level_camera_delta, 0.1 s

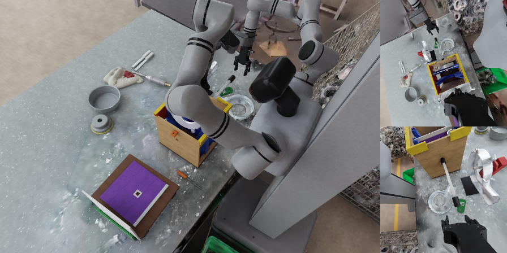R 258 919 959, -7 96 -27, -63 16 76, 59. L 27 655 595, -6 98 18, 55 18 -82, 4. Camera 1090, 0 83 56, 100 0 0

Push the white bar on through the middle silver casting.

R491514501506485509501 L489494518510502484496
